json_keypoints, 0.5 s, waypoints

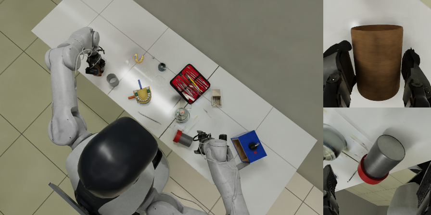R 344 -216 102, 7 29 -96, -74 -62 -24, 107. L 305 529 29, -31 -21 -93, -55 83 0, 59. Camera 172 -92 1348, 15 12 -98, 64 -77 0
{"right": {"points": [335.4, -250.3, 216.2, 390.8, -176.0, 117.0, 296.5, -255.4, 86.2]}, "left": {"points": [342.5, 553.1, 140.6, 283.4, 561.3, 29.4, 326.7, 495.7, 29.3]}}

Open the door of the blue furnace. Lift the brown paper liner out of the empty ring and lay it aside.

{"right": {"points": [320.8, -208.9, 206.5, 375.7, -166.3, 89.7, 252.5, -200.1, 89.2]}, "left": {"points": [342.4, 553.1, 140.7, 286.6, 556.4, 29.3, 323.4, 500.7, 29.3]}}
